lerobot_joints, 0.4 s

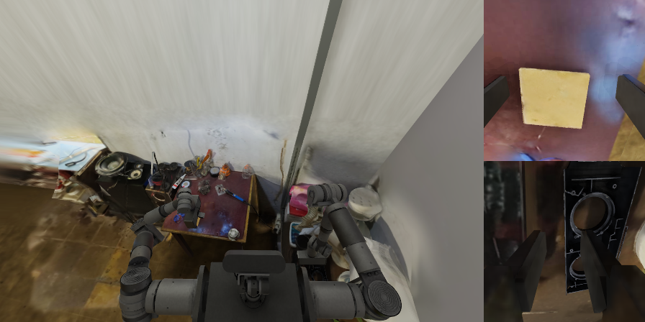R joints 1 102 -77 -113 -118 -22 -42, 225 -358 131, -16 -17 -97, -3 -98 18, 21. L joints -137 -68 145 -124 -61 122 12, 397 306 373, 0 0 -100, -100 4 0, 69. Camera -98 15 1470, 65 3 -76, 2 -100 -2
{"right_j1.pos": 1.0, "right_j2.pos": 101.6, "right_j3.pos": -77.5, "right_j4.pos": -113.4, "right_j5.pos": -118.4, "right_j6.pos": -22.4, "right_j7.pos": -42.1, "right_grip.pos": 27, "left_j1.pos": -136.5, "left_j2.pos": -67.6, "left_j3.pos": 145.1, "left_j4.pos": -124.2, "left_j5.pos": -61.0, "left_j6.pos": 121.9, "left_j7.pos": 11.7, "left_grip.pos": 86}

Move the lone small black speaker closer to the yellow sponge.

{"right_j1.pos": 1.0, "right_j2.pos": 101.6, "right_j3.pos": -77.5, "right_j4.pos": -113.4, "right_j5.pos": -118.4, "right_j6.pos": -22.4, "right_j7.pos": -42.1, "right_grip.pos": 27, "left_j1.pos": -142.3, "left_j2.pos": -83.6, "left_j3.pos": 153.0, "left_j4.pos": -121.7, "left_j5.pos": -63.8, "left_j6.pos": 124.9, "left_j7.pos": -16.5, "left_grip.pos": 87}
